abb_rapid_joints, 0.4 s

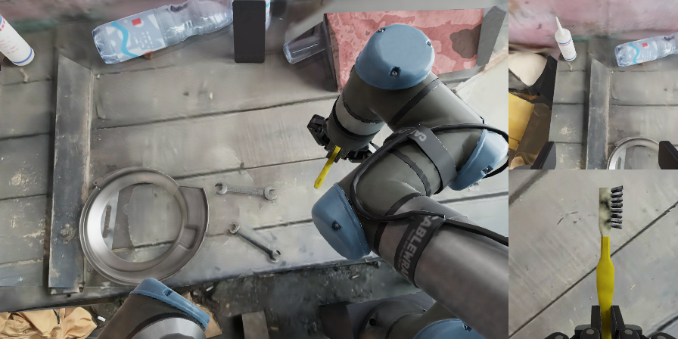R joints -60 -79 -138 -53 92 70, 353 -190 92, 0 0 -100, -64 -77 1, 12. L joints -45 -53 -109 -85 73 42, 374 320 443, 50 4 -87, 1 -100 -4, 88. Camera 140 -1 753, 30 -5 -95, -15 -99 0
T_ROB_R: MoveAbsJ [-59.8,-79.5,-137.6,-53.0,91.8,69.8], vmax, fine, tool0;
T_ROB_R: g_MoveTo 11.5;
T_ROB_L: MoveAbsJ [-45.0,-53.4,-108.9,-84.5,72.5,41.5], vmax, fine, tool0;
T_ROB_L: g_MoveTo 87.6;

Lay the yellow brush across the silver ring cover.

T_ROB_R: MoveAbsJ [-45.8,-90.0,-126.2,-56.0,92.5,83.8], vmax, fine, tool0;
T_ROB_R: g_MoveTo 0.1;
